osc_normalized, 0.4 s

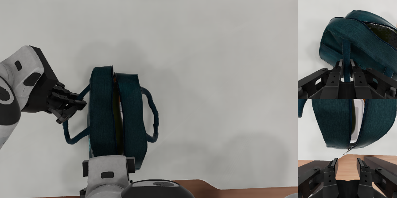R 154 44 142, 22 0 -98, 2 -100 0, 38. L 339 127 155, 2 -58 -81, -83 -47 32, 12. Camera 142 -23 1010, 22 -1 -97, -5 -100 0

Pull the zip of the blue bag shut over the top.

[0.056, 0.016, -0.213, 0.001, 0.037, -0.017, 0.10, 0.002, 0.003, 0.001, 0.000, 0.000, 0.000, 1.00]
